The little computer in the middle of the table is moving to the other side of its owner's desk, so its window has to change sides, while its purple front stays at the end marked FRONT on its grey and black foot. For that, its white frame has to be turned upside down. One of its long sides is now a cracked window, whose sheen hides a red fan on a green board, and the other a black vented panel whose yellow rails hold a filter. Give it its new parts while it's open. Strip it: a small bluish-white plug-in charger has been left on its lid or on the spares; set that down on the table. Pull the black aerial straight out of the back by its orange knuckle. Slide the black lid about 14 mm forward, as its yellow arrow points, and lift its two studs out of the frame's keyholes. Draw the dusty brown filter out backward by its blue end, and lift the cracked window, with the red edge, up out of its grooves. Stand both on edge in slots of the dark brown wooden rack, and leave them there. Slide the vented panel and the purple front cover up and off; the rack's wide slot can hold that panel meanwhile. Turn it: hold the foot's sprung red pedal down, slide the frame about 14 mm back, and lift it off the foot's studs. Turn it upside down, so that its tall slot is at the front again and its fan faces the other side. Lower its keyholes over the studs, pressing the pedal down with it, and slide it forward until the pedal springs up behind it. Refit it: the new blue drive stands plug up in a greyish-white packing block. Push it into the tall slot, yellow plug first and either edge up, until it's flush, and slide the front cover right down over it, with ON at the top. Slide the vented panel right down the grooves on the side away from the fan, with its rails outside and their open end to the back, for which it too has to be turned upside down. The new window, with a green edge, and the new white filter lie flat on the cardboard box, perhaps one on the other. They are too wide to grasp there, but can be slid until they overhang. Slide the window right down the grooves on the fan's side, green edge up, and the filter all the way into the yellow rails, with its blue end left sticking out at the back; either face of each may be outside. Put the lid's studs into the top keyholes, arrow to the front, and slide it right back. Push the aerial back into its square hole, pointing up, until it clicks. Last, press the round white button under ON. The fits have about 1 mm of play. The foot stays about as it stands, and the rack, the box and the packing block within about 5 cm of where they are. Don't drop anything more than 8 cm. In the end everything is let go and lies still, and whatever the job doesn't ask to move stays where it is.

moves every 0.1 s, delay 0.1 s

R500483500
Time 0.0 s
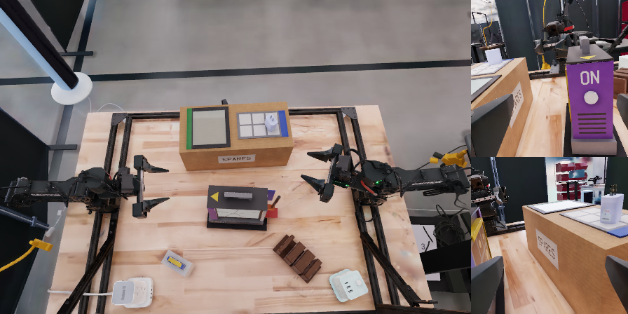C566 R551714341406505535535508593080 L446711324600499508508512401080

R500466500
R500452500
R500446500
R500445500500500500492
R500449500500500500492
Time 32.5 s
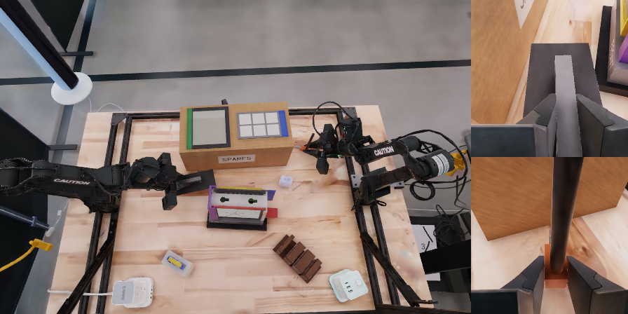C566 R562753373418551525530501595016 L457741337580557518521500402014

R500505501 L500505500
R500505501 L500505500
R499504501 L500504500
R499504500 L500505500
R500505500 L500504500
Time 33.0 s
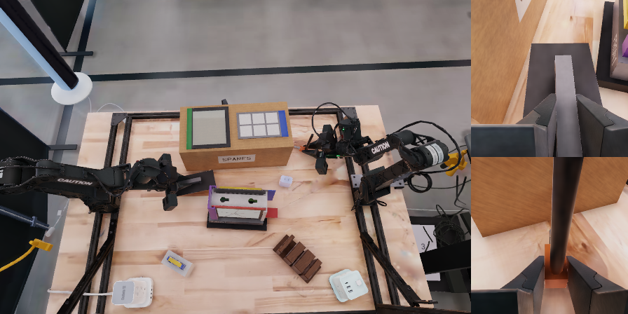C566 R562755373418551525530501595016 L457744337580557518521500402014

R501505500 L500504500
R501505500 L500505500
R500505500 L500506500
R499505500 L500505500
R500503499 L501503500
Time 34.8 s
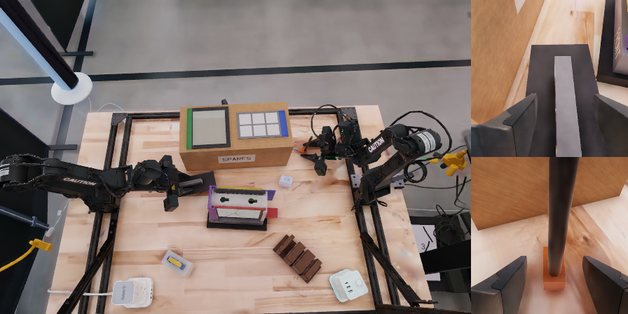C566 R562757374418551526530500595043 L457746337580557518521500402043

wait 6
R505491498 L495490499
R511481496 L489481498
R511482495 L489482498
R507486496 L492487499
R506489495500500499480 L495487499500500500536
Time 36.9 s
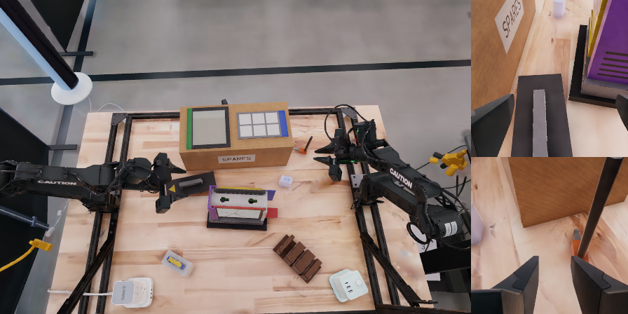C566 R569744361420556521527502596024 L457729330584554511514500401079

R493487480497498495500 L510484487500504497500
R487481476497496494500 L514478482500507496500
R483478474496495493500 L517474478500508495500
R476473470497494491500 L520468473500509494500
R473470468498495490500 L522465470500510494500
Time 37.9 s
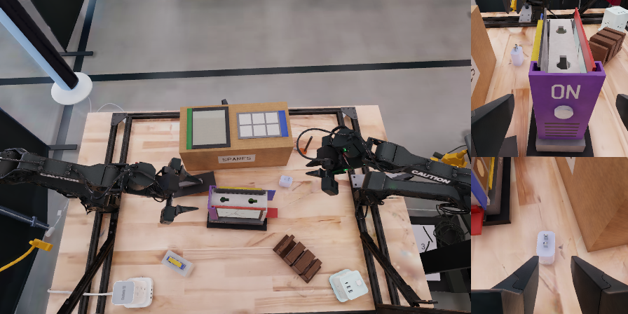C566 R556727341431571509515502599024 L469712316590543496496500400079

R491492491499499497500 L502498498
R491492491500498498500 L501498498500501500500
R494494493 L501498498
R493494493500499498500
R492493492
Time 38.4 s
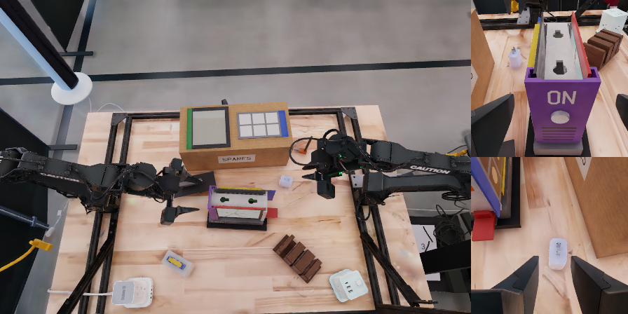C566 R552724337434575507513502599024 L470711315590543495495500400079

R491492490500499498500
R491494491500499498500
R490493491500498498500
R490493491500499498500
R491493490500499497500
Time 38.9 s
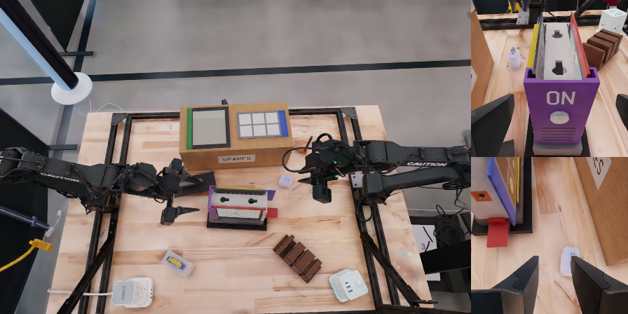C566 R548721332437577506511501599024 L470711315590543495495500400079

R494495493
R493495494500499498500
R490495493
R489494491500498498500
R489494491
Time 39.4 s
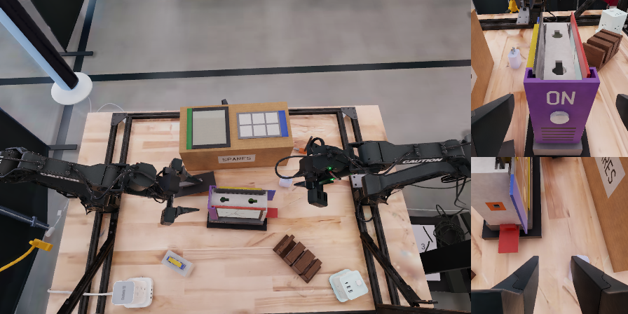C566 R543719328440579505509501600024 L470711315590543495495500400079

R490494492500499499500
R491496493500499499500
R491497495
R491497495500500499500
R492497496
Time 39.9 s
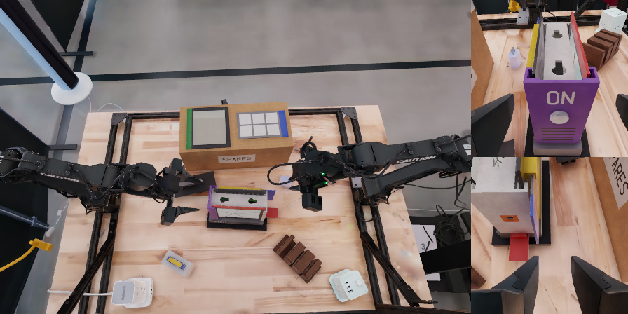C566 R539717324441581504507501600024 L470711315590543495495500400079

R492497496500500499500
R493498496
R494498497
R495498498500499499500
R495498498
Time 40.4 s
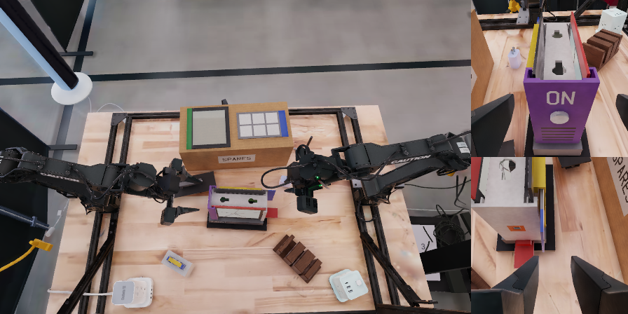C566 R535715323442582504507500600024 L470711315590543495495500400079

R495498497
R496499497
R496498498
R496499498
R497499498
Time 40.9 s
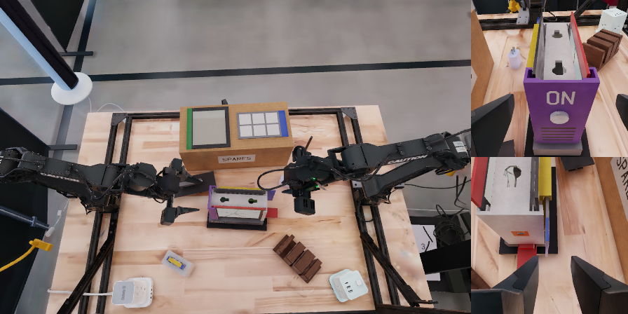C566 R533715321443582503506500600024 L470711315590543495495500400079

R497499498
R496498499
R495498498500500499500
R496499498
R496499498
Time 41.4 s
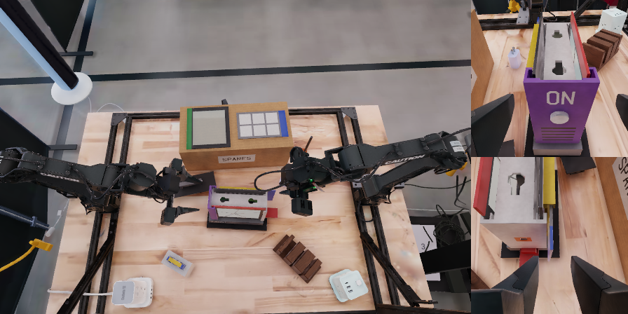C566 R531714320443582503506500600024 L470711315590543495495500400079

R496499498
R497499499
hold
hold
hold
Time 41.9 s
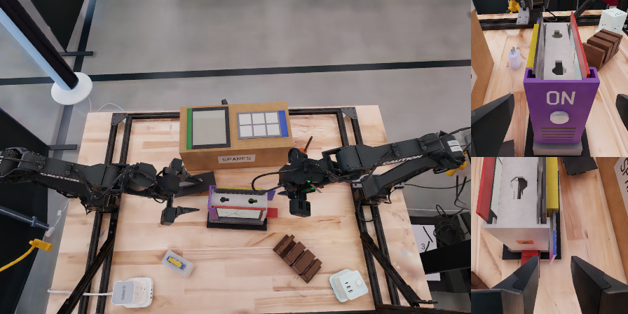C566 R530714320444583504506500600024 L470711315590543495495500400079

hold
R497505500
R493510501
R491513501
R493511501
R493510501
R492511501
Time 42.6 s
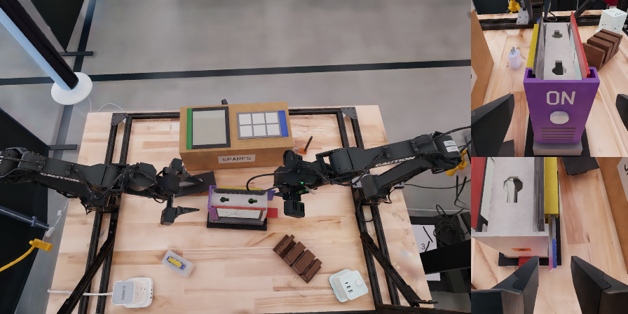C566 R527719320444582504507500600024 L470711315590543495495500400079

R491513501
R493511501
R496506500
hold
R500500500500499500476
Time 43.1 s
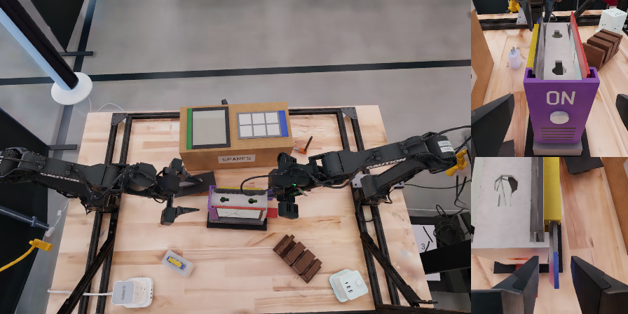C566 R524723321444583504507500600024 L470711315590543495495500400079

R501500500500499500476
R500500500500499500487
hold
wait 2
R506500499
R512501499
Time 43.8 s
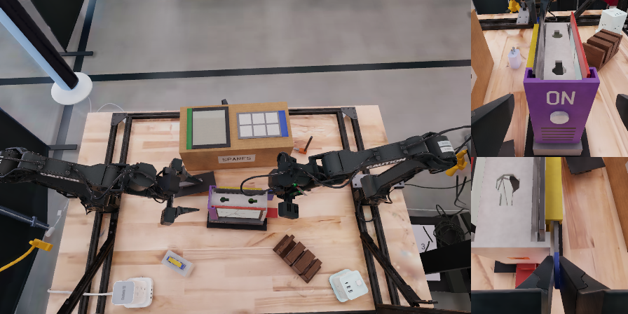C566 R524723321444583503506500600003 L470711315590543495495500400079

R516501499
R516501499
R515500499
R515501499
R515501499
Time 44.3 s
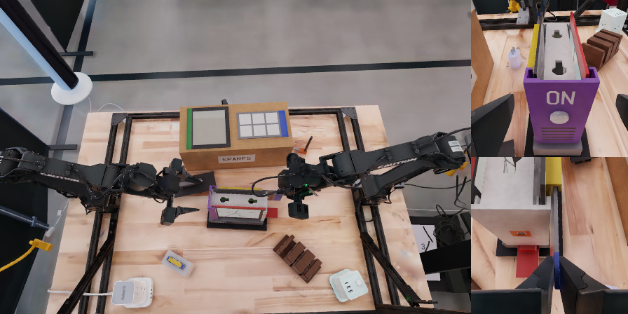C566 R531723320444582503505500600003 L470711315590543495495500400079

R510500499
R510500499
R513501499
R515501499500501499498
R515501499
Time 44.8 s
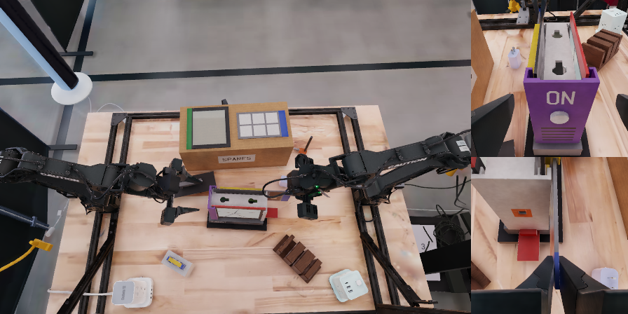C566 R538723320444583503505500600003 L470711315590543495495500400079

R515500499
R515500499
R515501499
R511501499
R511500499
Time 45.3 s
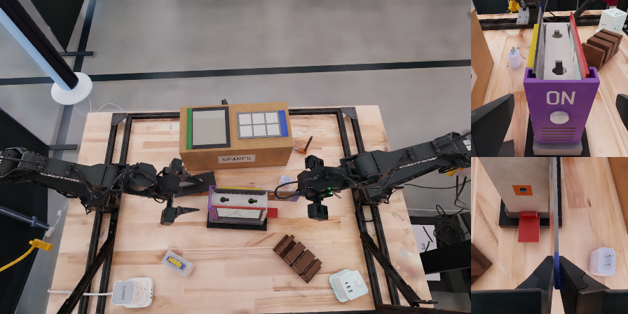C566 R545723319444583503506500600003 L470711315590543495495500400079

R513501499
R515501499
R515501499
R515501499500500499498
R515500500
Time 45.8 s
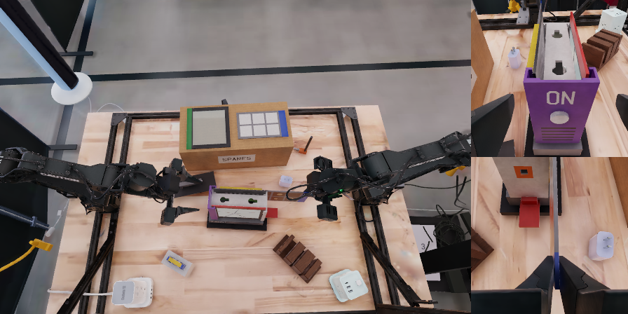C566 R552723319444583503506500600003 L470711315590543495495500400079

R515500499
R510501499
R510501499
R513500499
R516500499500499500498
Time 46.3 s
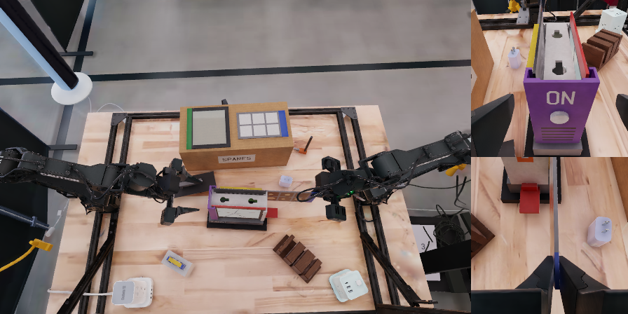C566 R559723318445583503505500600003 L470711315590543495495500400079

R513500499
R512500498500498499498
R512499497500497500498
R511496495500495500498
R510495493500492500498
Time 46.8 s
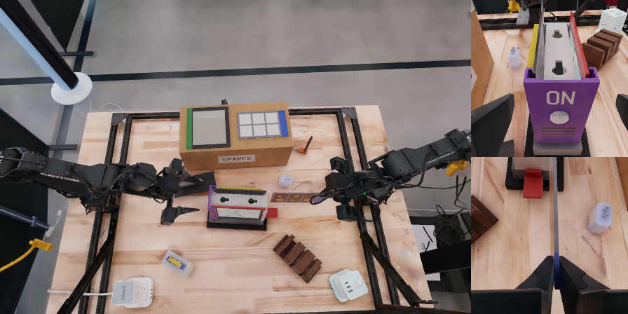C566 R565723317445583501501500600003 L470711315590543495495500400079

R506494491500489500498
R503494489500488500498
R500493487500488500498
R499493487500488500498
R498494487500488500498
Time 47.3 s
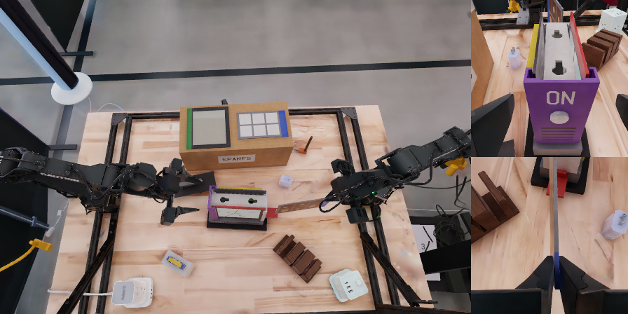C566 R567719312444583490482500598003 L470711315590543495495500400079

R497495487500489500498
R497495486500489500498
R497494486500489501498
R496494486500489501498
R497496488500491500498
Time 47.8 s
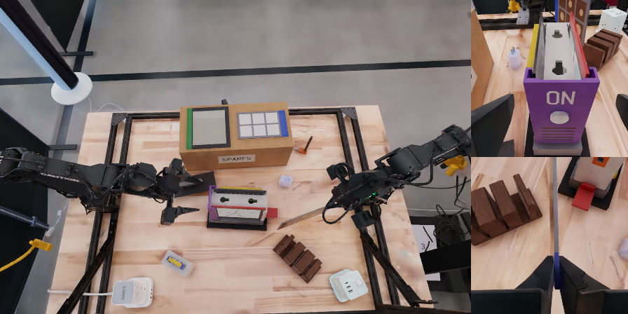C566 R566717306447582480465500594003 L470711315590543495495500400079

R497496487500491500498
R496496486500490500498
R495496485500490501498
R496497488500491501498
R497498487500492501498
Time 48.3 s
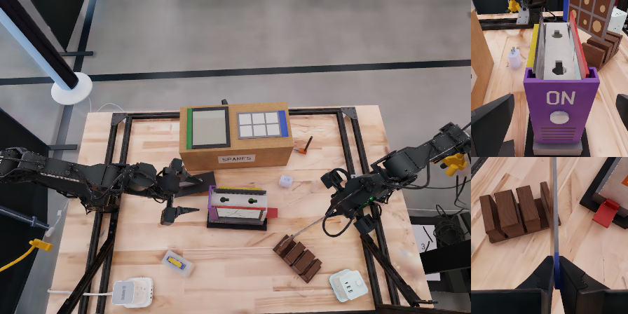C566 R564716300451583473451500587003 L470711315590543495495500400079

R496499486500492500498
R496500486499492500498
R495499488499493500498
R496500489500494500498
R496501490500495500498
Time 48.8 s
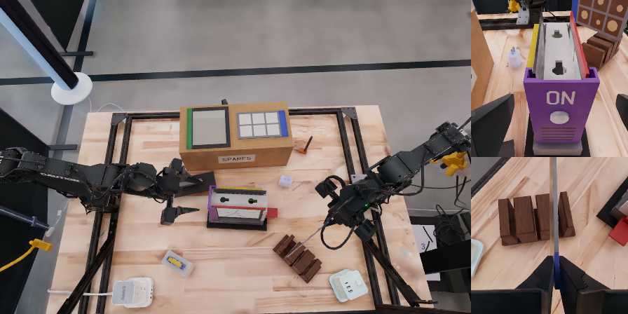C566 R562716293455583466440500580003 L470711315590543495495500400079

R497502492500496500498
R496502493500496500498
R497502493500497500498
R497502493500497500498
R498502495
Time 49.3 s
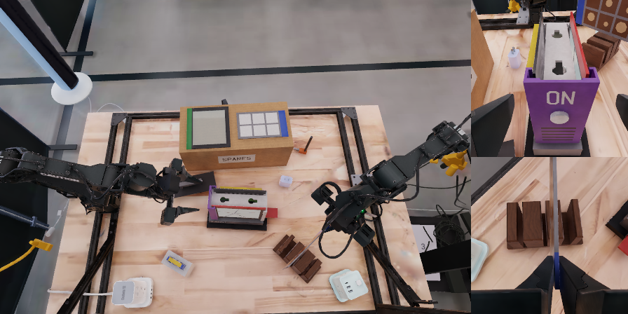C566 R561717289458583463434500575003 L470711315590543495495500400079

R497502496500498501498
R497503496
R497503496
R498503496500498499498
R498503497
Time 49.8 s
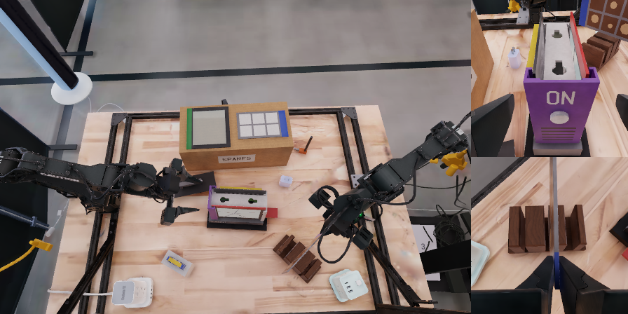C566 R559718287458583462433500574003 L470711315590543495495500400079

R498502497
R498502496500499500498
R498502496
R497503496500498500498
R497502497
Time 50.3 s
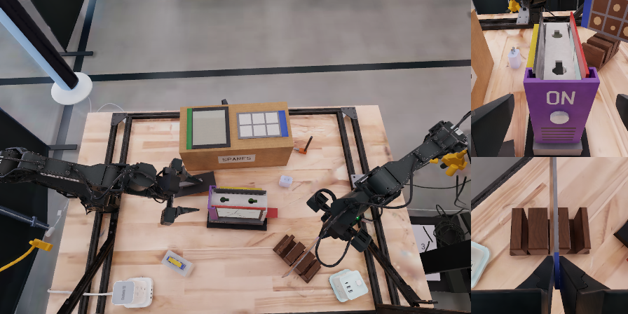C566 R559719285460583461431500572003 L470711315590543495495500400079

R497503497
R499502497
hold
hold
hold
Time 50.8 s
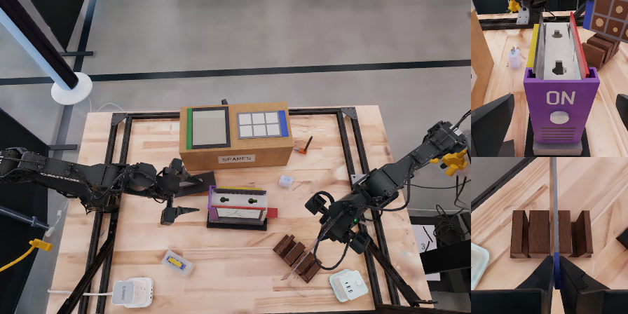C566 R558720284460583461430500571003 L470711315590543495495500400079

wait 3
R499505501501500501498
R498511501
R499514501
R500513500
R500513500
R500512500
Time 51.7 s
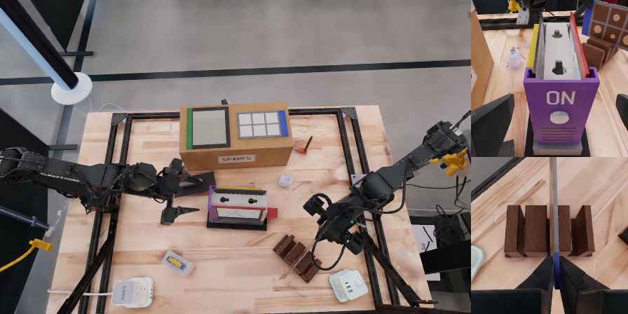C566 R557726285459583462430499572003 L470711315590543495495500400079

R500511500
R501509500
R501508500
R500507501
R500507501
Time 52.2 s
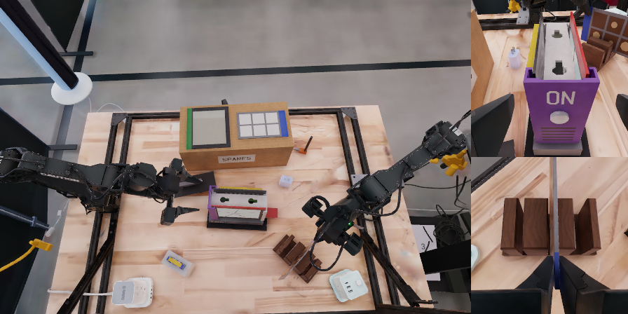C566 R557730285459583462430499572003 L470711315590543495495500400079

R500507500
R501507500
R500505500
R500505500
R500505500
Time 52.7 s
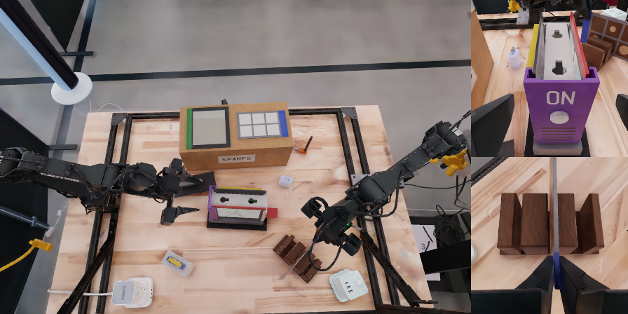C566 R557732285459583462430499572003 L470711315590543495495500400079

R500504500
R501504500
R500505500
R500506501
R500505500
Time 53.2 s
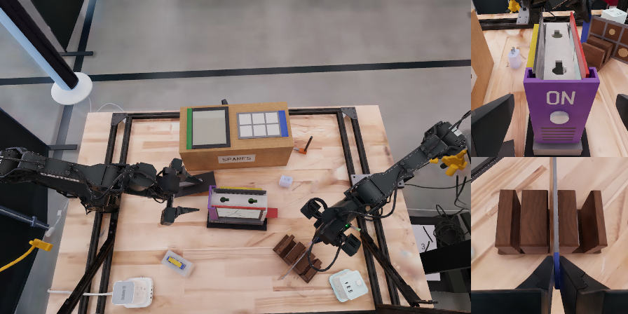C566 R557734285459583461430499572003 L470711315590543495495500400079

R500505500
R501505500
R501503500
hold
hold
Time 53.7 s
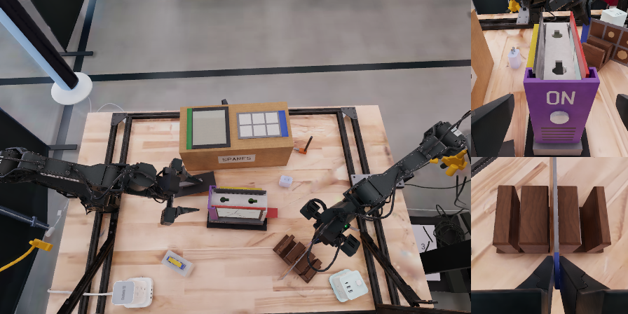C566 R557736284459583461430499572003 L470711315590543495495500400079

hold
R500500500500500500524
R500500500500500500524
R500500500500500500518
hold
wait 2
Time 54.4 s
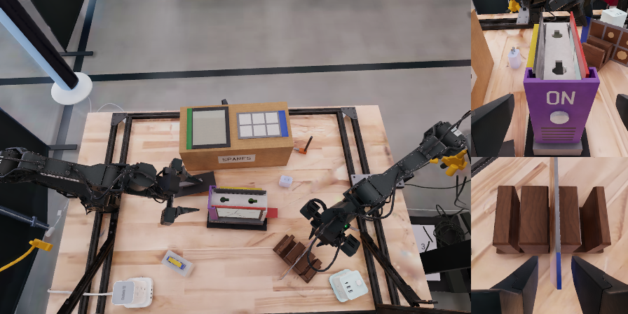C566 R557736284459583461430499572025 L470711315590543495495500400079

hold
R502486503
R505472505
R500469507500502502500
R495474507499504502500
R483477511498511504500
R472477515498517505500
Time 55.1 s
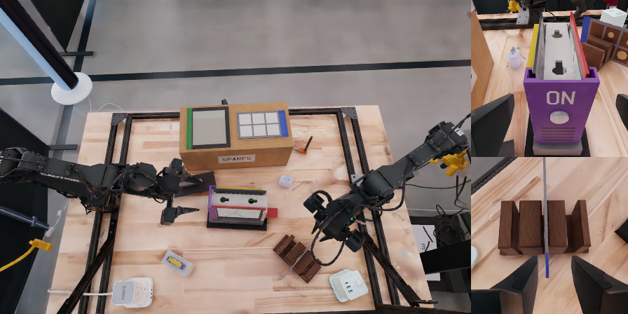C566 R556725287456582463433498574025 L470711315590543495495500400079

R467477517497519506500
R466477517497519506500
R476484512498514504500
R484490508499510502500
R488493506499507502500
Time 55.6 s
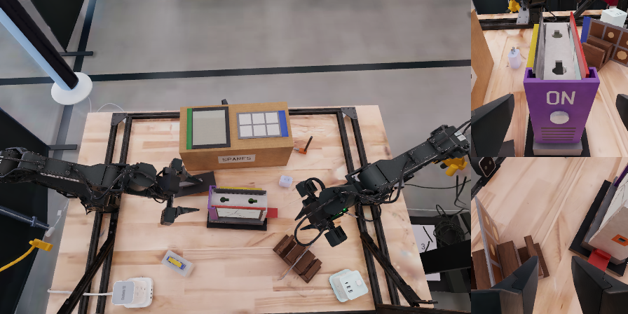C566 R542715294440576475457497590025 L470711315590543495495500400079

R488493506499507502500
R488492506499507502500
R490493505499506502500
R490494506499507502500
R488493506499507502500
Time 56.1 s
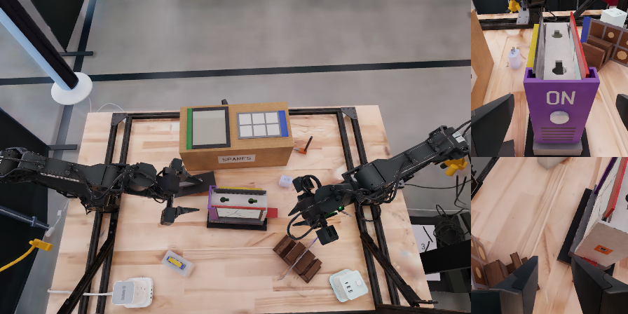C566 R536712297435574481468497595025 L470711315590543495495500400079

R487492506499507503500
R489494506499507502500
R489495506499507502500
R488495506499507502500
R487494507499507502500
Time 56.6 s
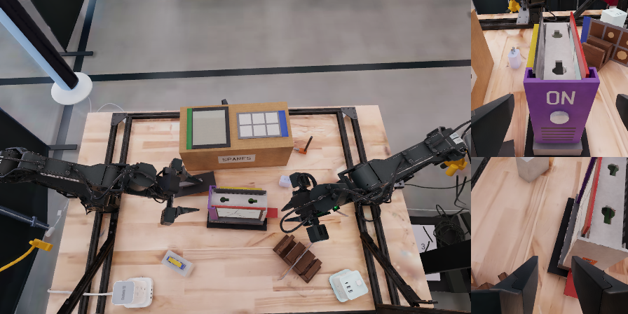C566 R531709299431571487479497598025 L470711315590543495495500400079

R488494506499507502500
R490496506499506502500
R491497505499506502500
R491498505499506502500
R491497504499505501500
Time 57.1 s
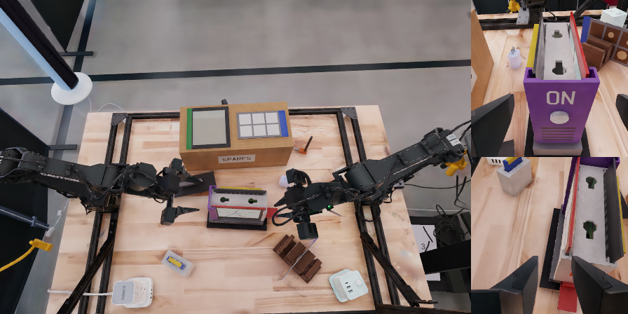C566 R525707302427568495491498600025 L470711315590543495495500400079

R492497503500504501500
R493498503500504501500
R496499503500503501500
R496500502499502501500
R495501503499503501500
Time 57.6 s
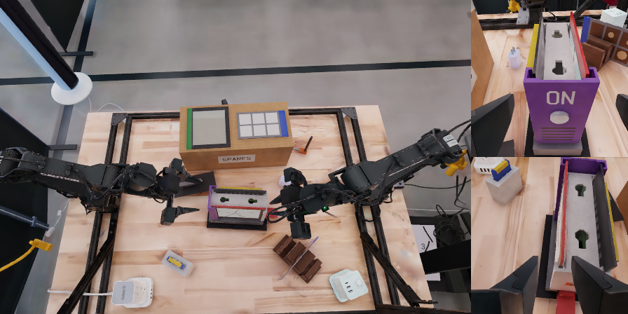C566 R522706303426567498496498600025 L470711315590543495495500400079

R495501503499503501500
R496501502500503500500
R496501502
R496500502500502501500
R496502503
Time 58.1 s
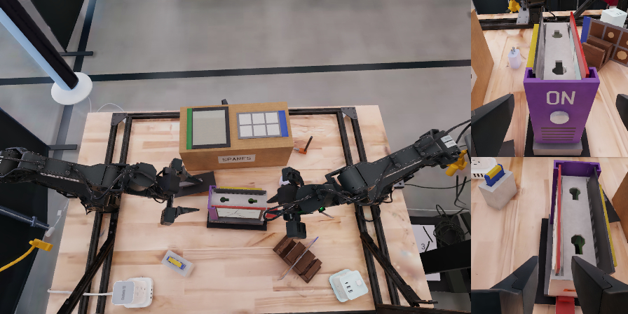C566 R520706304425566501501499600025 L470711315590543495495500400079

R497503502499502501500
R497504502
R497504501500502500500
R497504501500502500500
R497503502500503501500
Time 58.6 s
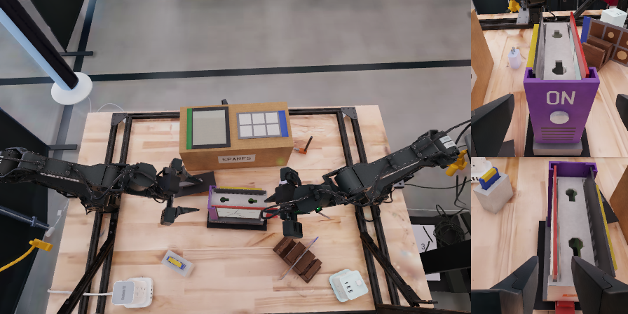C566 R518708305424565503504499600025 L470711315590543495495500400079

R498502502
R499502501
hold
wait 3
R496504500
R491507501499500499500
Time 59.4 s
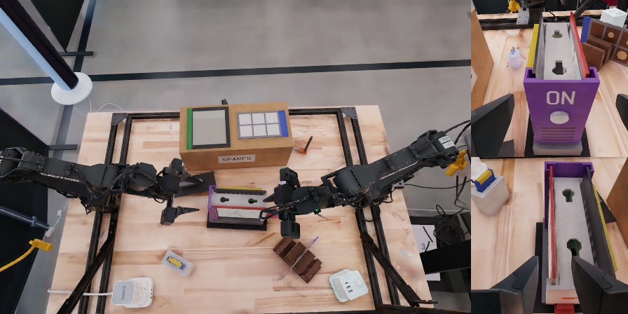C566 R517709305424564505506499600025 L470711315590543495495500400079

R488510501
R490508501
R490508500
R489508501
R488510501
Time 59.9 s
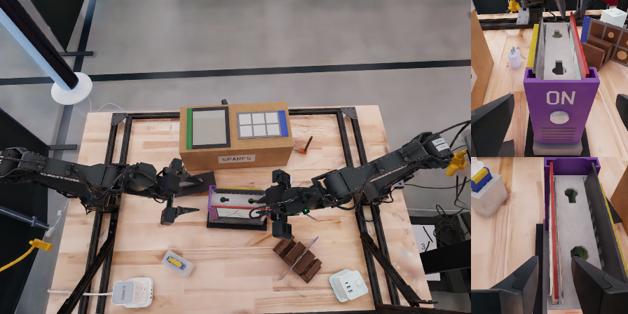C566 R512713306424565505507501600025 L470711315590543495495500400079

R490508501
R495504500
hold
R500500500500500500474
R500500501500500500474
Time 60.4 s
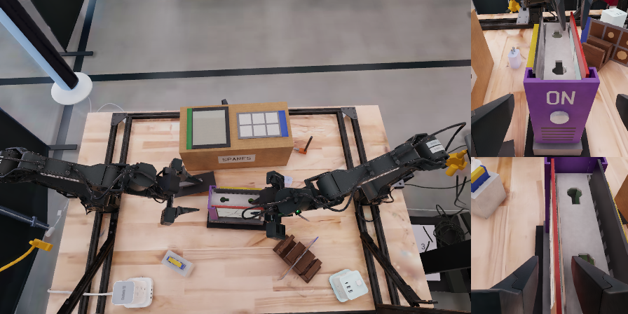C566 R509716306424565504506501600020 L470711315590543495495500400079

R500500500500500500486
hold
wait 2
R500485500
R500469500
R500457500
